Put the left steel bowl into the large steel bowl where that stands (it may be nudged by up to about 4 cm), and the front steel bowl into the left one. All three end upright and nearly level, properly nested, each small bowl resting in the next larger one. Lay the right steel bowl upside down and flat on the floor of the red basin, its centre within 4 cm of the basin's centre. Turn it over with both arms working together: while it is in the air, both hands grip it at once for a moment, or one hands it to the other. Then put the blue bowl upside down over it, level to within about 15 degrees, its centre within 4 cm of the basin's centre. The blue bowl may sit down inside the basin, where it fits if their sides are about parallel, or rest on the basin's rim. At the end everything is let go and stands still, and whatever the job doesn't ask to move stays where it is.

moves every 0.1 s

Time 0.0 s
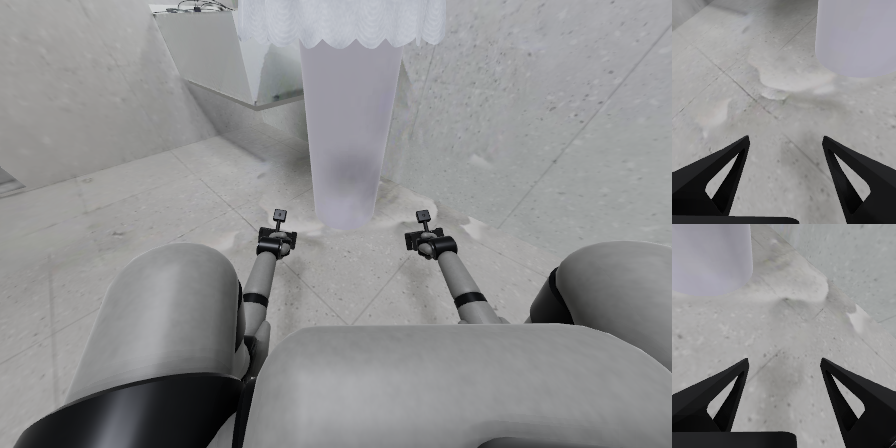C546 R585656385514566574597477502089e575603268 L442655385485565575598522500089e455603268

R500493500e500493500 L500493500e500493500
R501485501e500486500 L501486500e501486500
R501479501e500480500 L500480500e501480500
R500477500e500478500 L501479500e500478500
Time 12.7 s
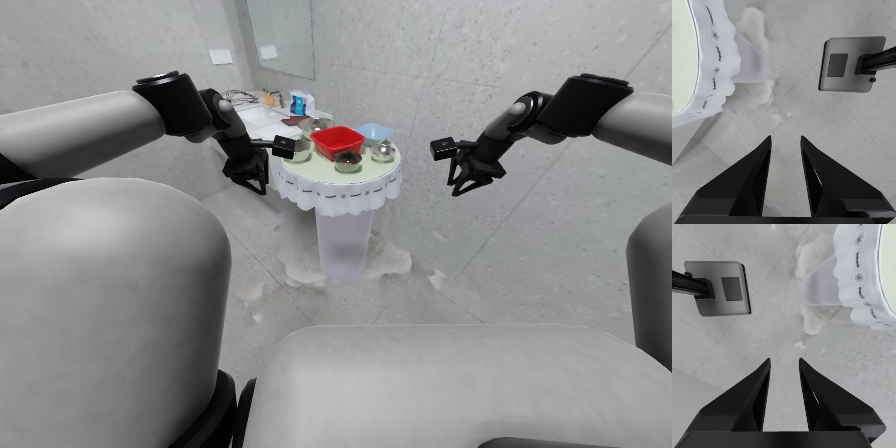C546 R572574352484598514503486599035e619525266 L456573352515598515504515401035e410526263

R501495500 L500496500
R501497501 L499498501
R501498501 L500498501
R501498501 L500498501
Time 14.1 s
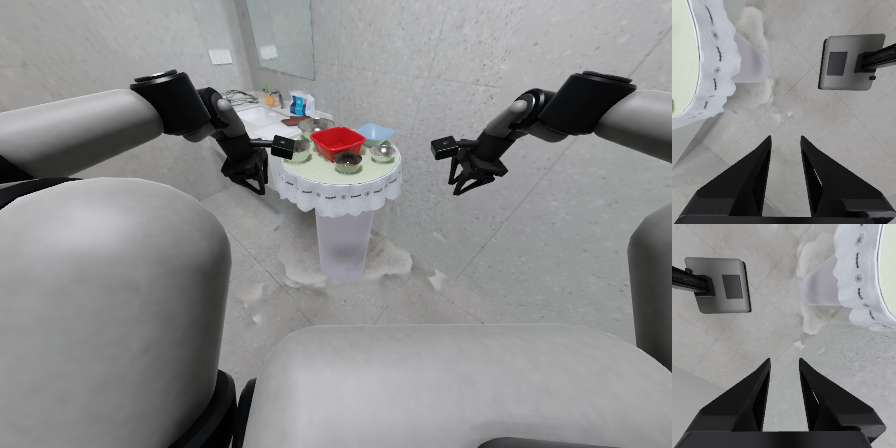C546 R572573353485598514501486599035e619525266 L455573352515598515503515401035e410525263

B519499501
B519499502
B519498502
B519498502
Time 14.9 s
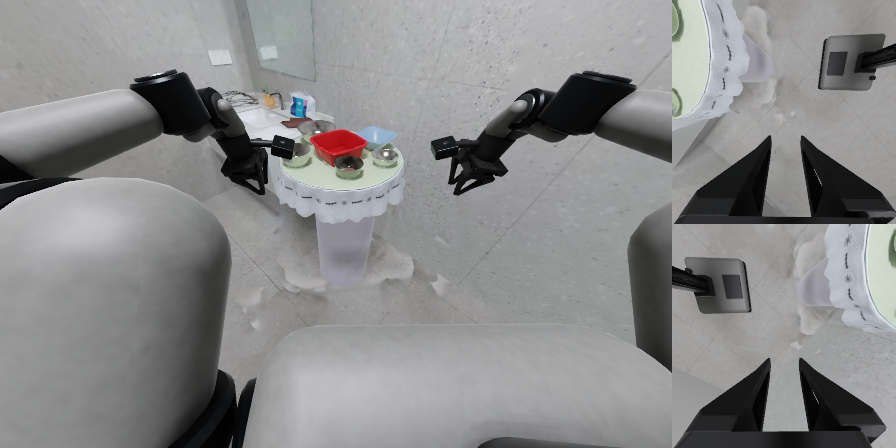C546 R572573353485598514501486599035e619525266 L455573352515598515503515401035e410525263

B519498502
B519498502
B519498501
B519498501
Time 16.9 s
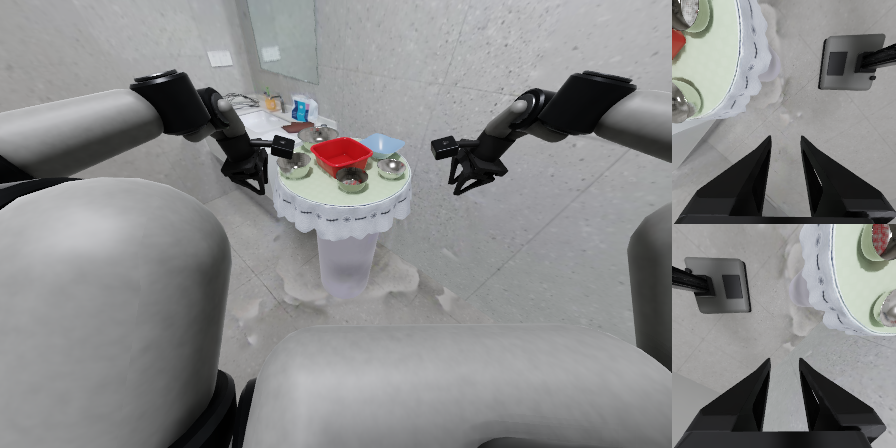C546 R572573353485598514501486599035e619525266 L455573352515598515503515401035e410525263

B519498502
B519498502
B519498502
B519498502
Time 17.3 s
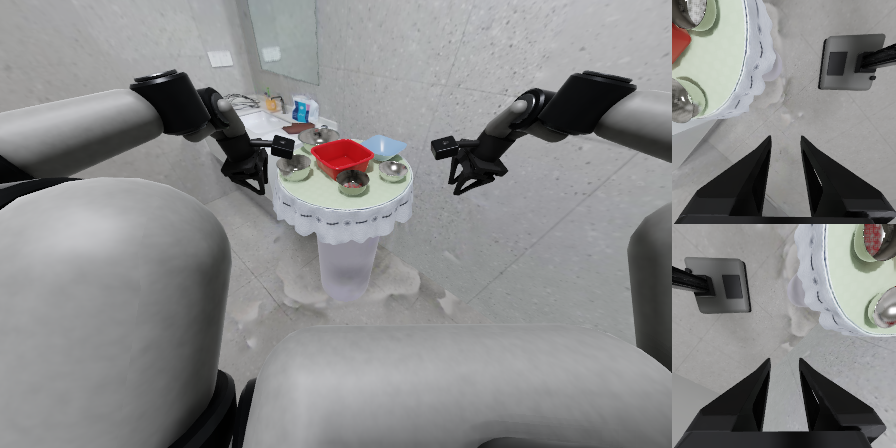C546 R572573353485598514501486599035e619525266 L455573352515598515503515401035e410525263

B519498501
B519498501
B519498502
B519498502
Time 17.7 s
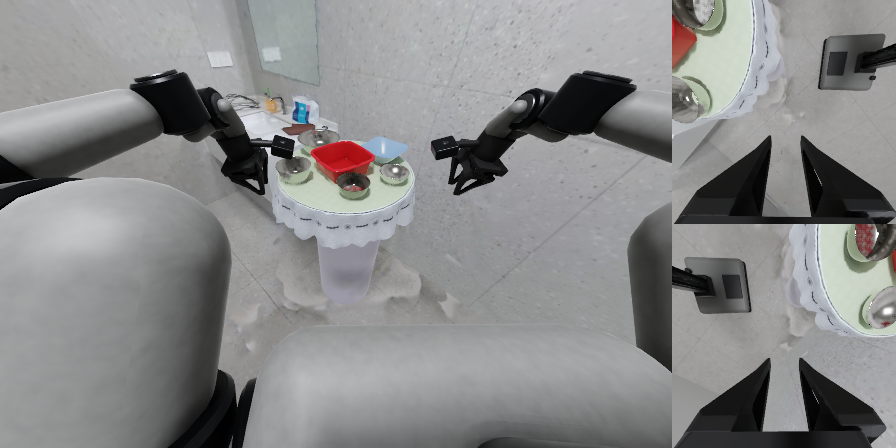C546 R572573353485598514501486599035e619525266 L455573352515598515503515401035e410525263

B519499502
B519499501
B519498501
B519498502
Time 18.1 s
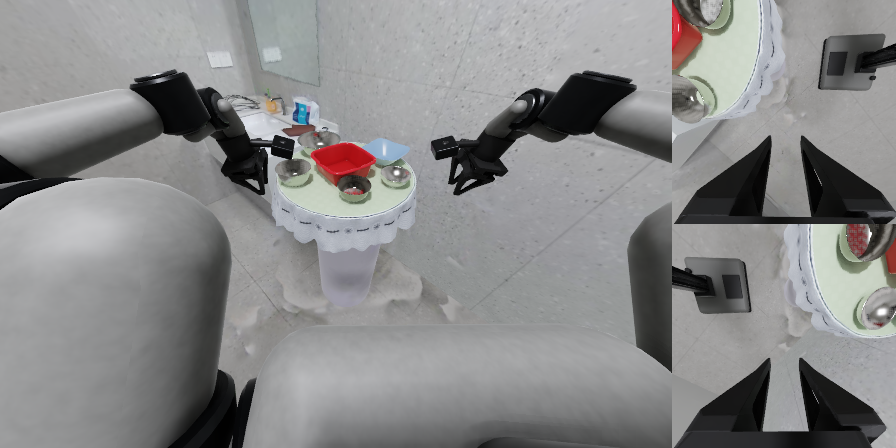C546 R572573353485598514501486599035e619525266 L455573352515598515503515401035e410525263

B519498502
B519498502
B519498502
B519498501
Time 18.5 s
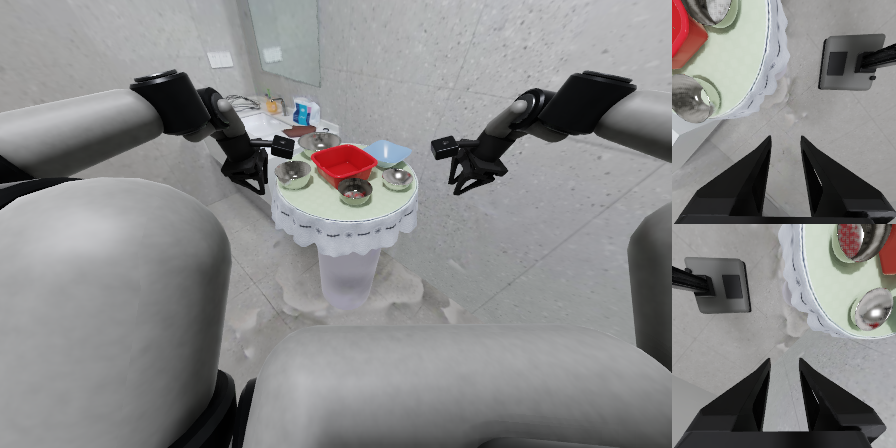C546 R572573353485598514501486599035e619525266 L455573352515598515503515401035e410525263

B519498501
B519499502
B519499502
B519499502
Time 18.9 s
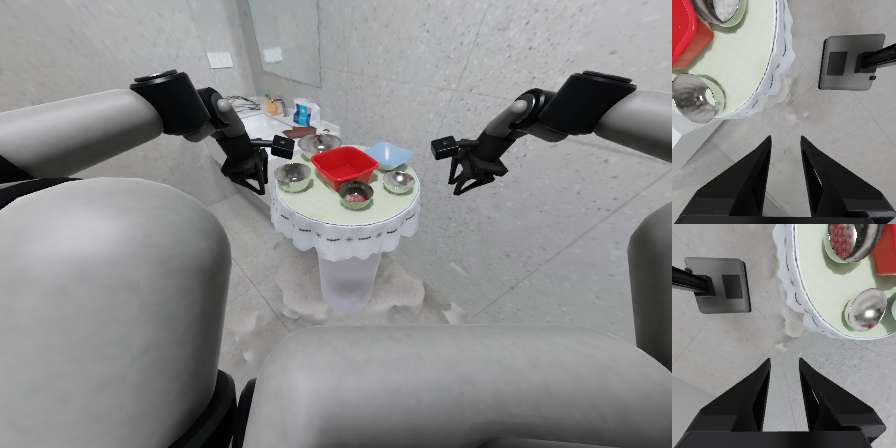C546 R572573353485598514501486599035e619525266 L455573352515598515503515401035e410525263

B519498501
B519498501
B519498502
B519498502
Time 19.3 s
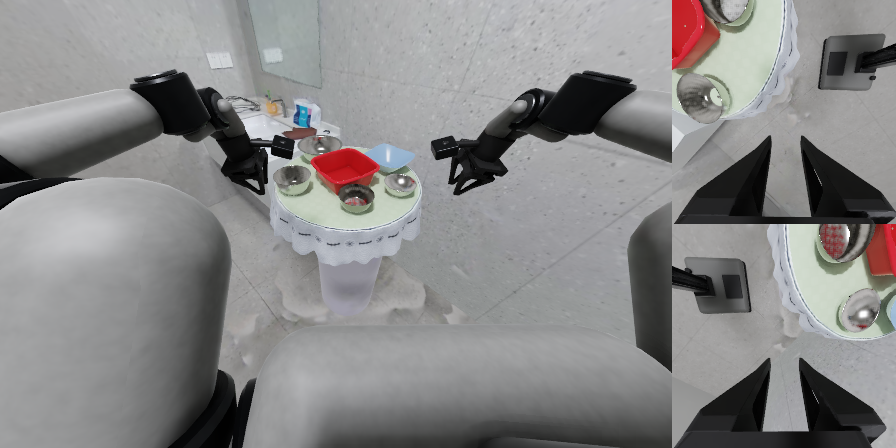C546 R572573353485598514501486599035e619525266 L455573352515598515503515401035e410525263

B519498502
B519498502
B519498502
B519498501
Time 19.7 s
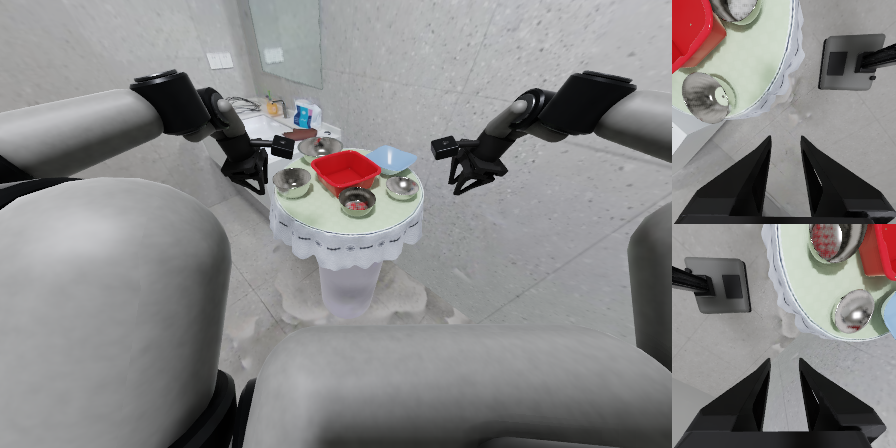C546 R572573353485598514501486599035e619525266 L455573352515598515503515401035e410525263

B519499501
B519499502
B519499502
B519498502
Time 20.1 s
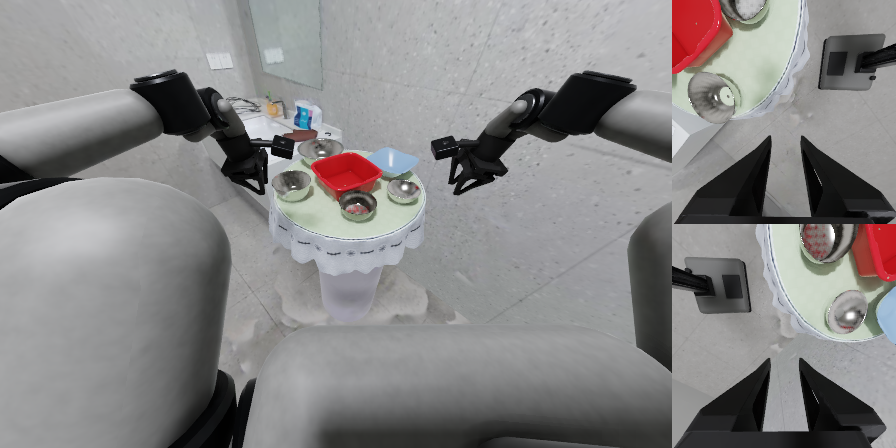C546 R572573353485598514501486599035e619525266 L455573352515598515503515401035e410525263

B519498501
B519498501
B519499502
B519499502
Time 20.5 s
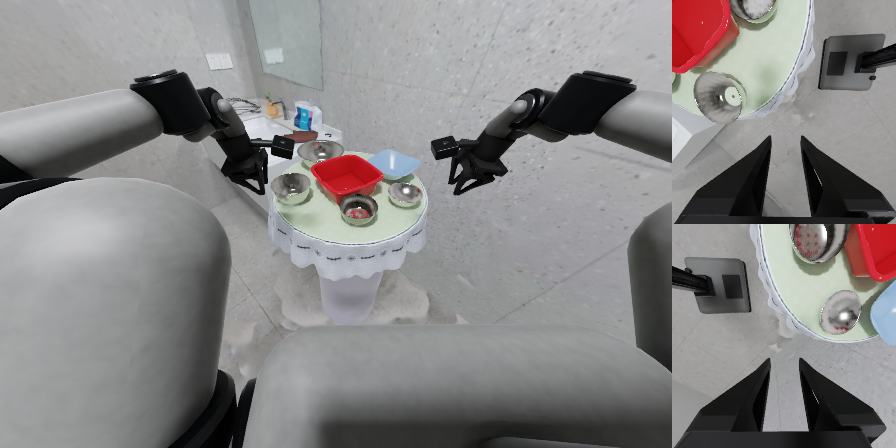C546 R572573353485598514501486599035e619525266 L455573352515598515503515401035e410525263

B519499502
B519499502
B519499502
B519499501
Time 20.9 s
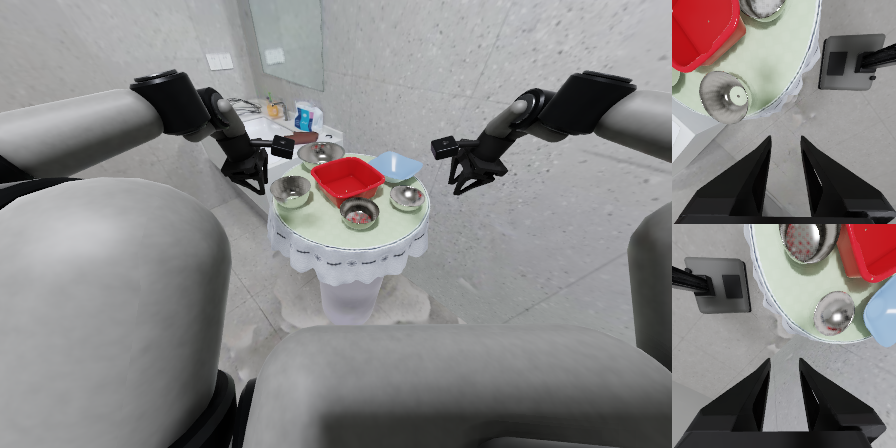C546 R572573353485598514501486599035e619525266 L455573352515598515503515401035e410525263

B519499501
B519499502
B519499502
B519499502
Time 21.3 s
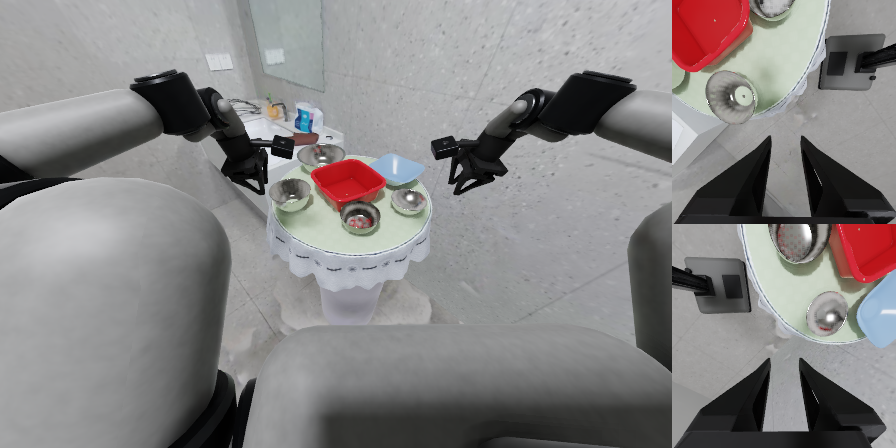C546 R572573353485598514501486599035e619525266 L455573352515598515503515401035e410525263

B519499502
B519499502
B519499501
B519499501
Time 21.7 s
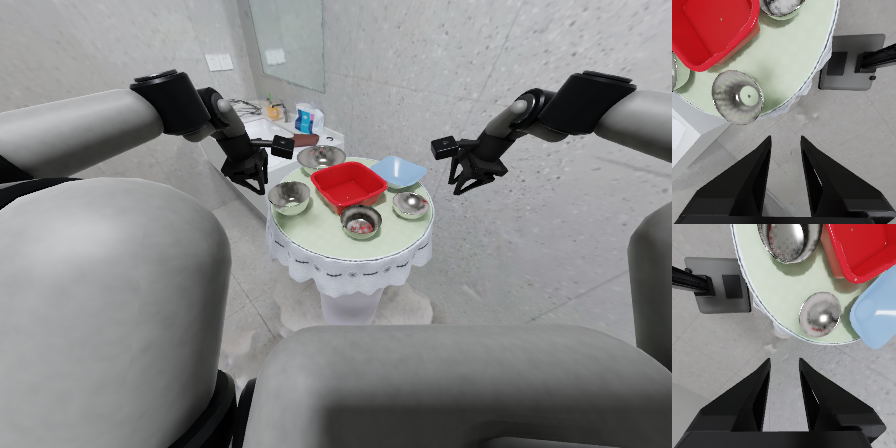C546 R572573353485598514501486599035e619525266 L455573352515598515503515401035e410525263

B519499502
B519499502
B519499502
B519499501
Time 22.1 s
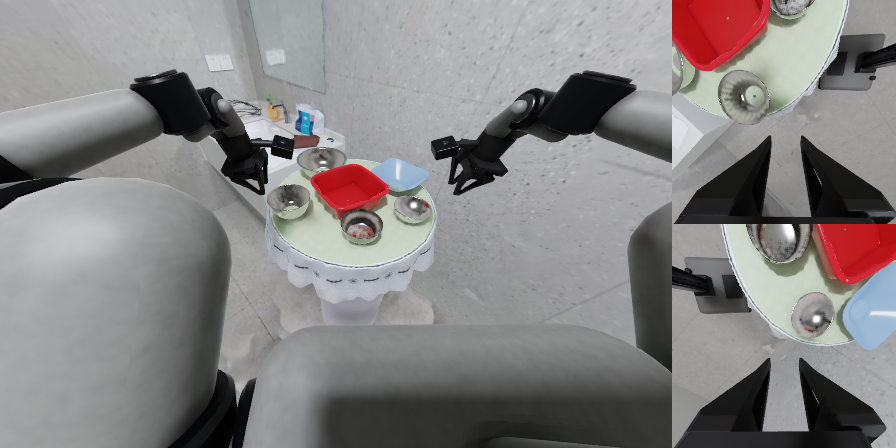C546 R572573353485598514501486599035e619525266 L455573352515598515503515401035e410525263

B519499501
B519499502
B519499502
B519499502
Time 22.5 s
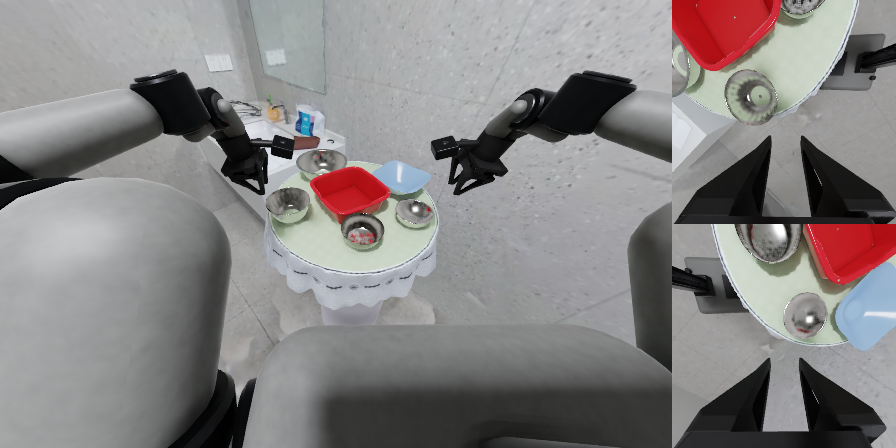C546 R572573353485598514501486599035e619525266 L455573352515598515503515401035e410525263

B519499502
B519499501
B519499501
B520499502
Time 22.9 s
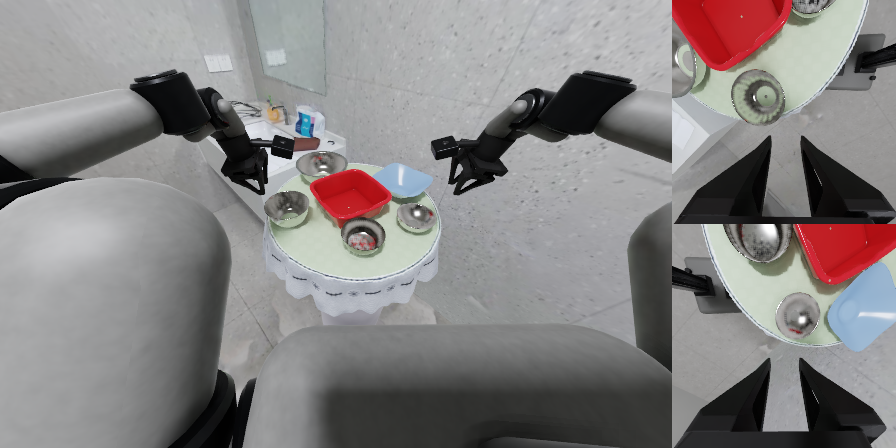C546 R572573353485598514501486599035e619525266 L455573352515598515503515401035e410525263

B520499502
B520500502
B519500502
B519500502
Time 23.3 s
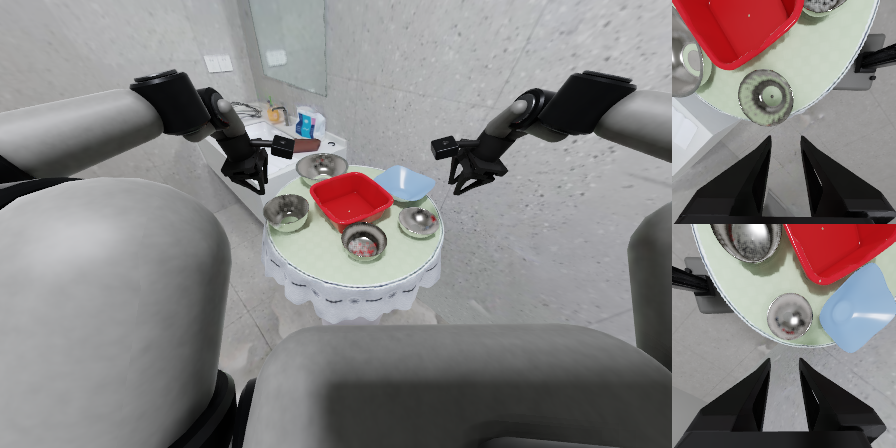C546 R572573353485598514501486599035e619525266 L455573352515598515503515401035e410525263

B519500501
B519500501
B519500501
B519500502
